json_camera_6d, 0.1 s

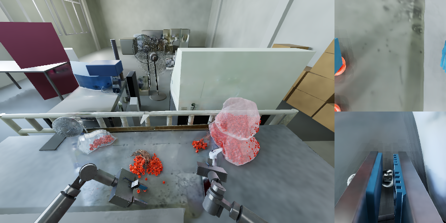R 254 338 732, 19 14 97, 96 17 -21, 8. L -117 428 579, 74 59 32, 16 30 -94, 74. Base. Camera 727, 0 -80 -61
{"right": {"position": [0.254, 0.338, 0.732], "rotation": [0.191, -0.976, 0.102, 0.963, 0.167, -0.211], "gripper": 0.008}, "left": {"position": [-0.117, 0.428, 0.579], "rotation": [0.655, -0.746, -0.123, 0.165, 0.299, -0.940], "gripper": 0.074}, "base": [0.000, 0.000, 0.000]}

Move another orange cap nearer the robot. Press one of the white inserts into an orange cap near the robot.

{"right": {"position": [0.254, 0.338, 0.731], "rotation": [0.192, -0.976, 0.102, 0.963, 0.167, -0.213], "gripper": 0.002}, "left": {"position": [-0.111, 0.431, 0.575], "rotation": [0.655, -0.746, -0.121, 0.165, 0.298, -0.940], "gripper": 0.074}, "base": [0.000, 0.000, 0.000]}
